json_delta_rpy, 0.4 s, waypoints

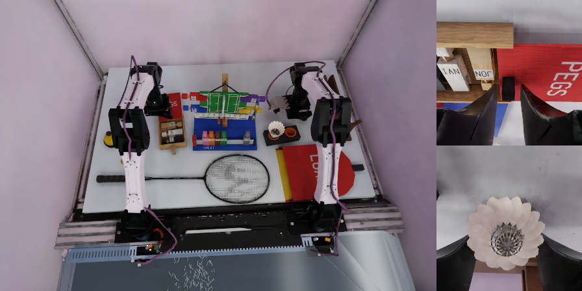R 465 -334 19, 0 -3 -100, 99 11 0, 62. L 467 234 51, -1 0 -100, 99 11 -1, 25. Camera -184 38 978, 47 -1 -88, -4 -100 -2

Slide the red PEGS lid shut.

{"right": {"rotation": {"roll": 0.0, "pitch": 0.0, "yaw": -0.1}}, "left": {"position": {"x": 0.9, "y": -0.1, "z": 3.2}, "rotation": {"roll": 0.0, "pitch": -0.5, "yaw": 0.0}, "grip": 0.00}}
